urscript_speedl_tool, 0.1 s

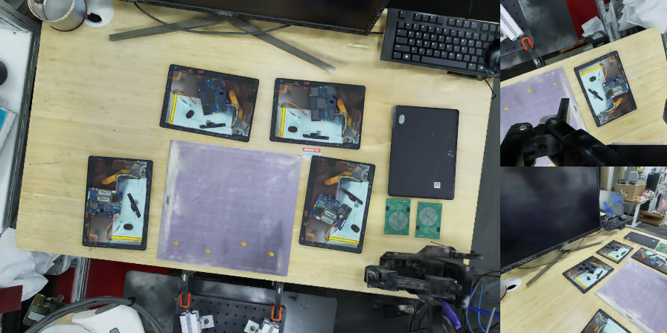R -258 657 -238, -26 96 -8, -87 -20 45, 88. Camera 1103, 0 100 -1, 100 0 0

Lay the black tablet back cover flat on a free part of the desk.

speedl(in_tool([-0.094, -0.083, 0.020, 0.04, -0.04, -0.08]), a=5)
rq_move(115)
